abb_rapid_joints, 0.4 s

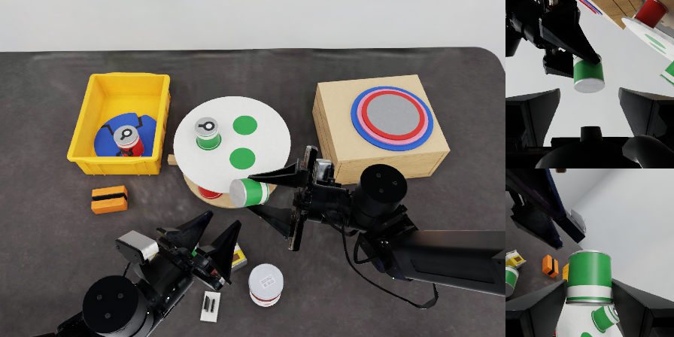R joints 28 96 33 65 -49 129, 288 -3 194, 21 98 1, 63 -14 76, 43. L joints -56 67 12 56 -18 -33, 236 46 195, 78 -62 0, 52 65 -55, 63. Camera 6 -3 734, 51 0 -86, -1 -100 -1
T_ROB_R: MoveAbsJ [28.0,95.9,32.6,64.7,-49.3,129.4], vmax, fine, tool0;
T_ROB_R: g_MoveTo 42.8;
T_ROB_L: MoveAbsJ [-56.3,66.9,12.2,55.8,-18.3,-33.1], vmax, fine, tool0;
T_ROB_L: g_MoveTo 63.1;

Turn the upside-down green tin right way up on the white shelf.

T_ROB_R: MoveAbsJ [30.0,92.1,37.2,47.0,-36.6,108.6], vmax, fine, tool0;
T_ROB_R: g_MoveTo 0.0;
T_ROB_L: MoveAbsJ [-51.6,56.5,18.2,23.2,-13.0,-48.9], vmax, fine, tool0;
T_ROB_L: g_MoveTo 70.5;
